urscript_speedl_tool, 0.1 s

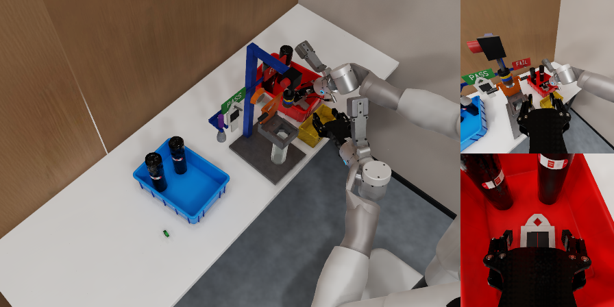R 228 1145 1000, -41 77 49, 77 0 64, 71. L 256 921 723, -27 26 93, 96 0 28, 48. Camera 1183, 0 84 55, 100 0 0

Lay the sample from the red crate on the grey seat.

speedl(in_tool([-0.013, 0.000, 0.021, 0.00, 0.00, 0.00]), a=5) # right
rq_move(0) # right
speedl(in_tool([0.000, 0.000, 0.000, 0.00, 0.00, 0.00]), a=5) # left
rq_move(86) # left
